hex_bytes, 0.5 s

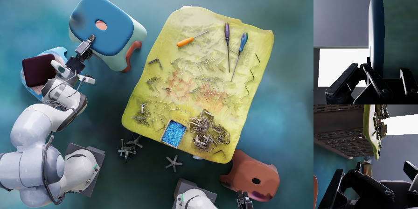R 432 1544 -435, -15 20 97, 3 -98 21, 88. L -268 1333 281, 57 0 82, 1 100 -1, 46. Camera 1592, 0 100 0, 100 0 0

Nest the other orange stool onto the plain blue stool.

7AF5D861A8376C183500D7A1ADC7F77F97B1803EF2
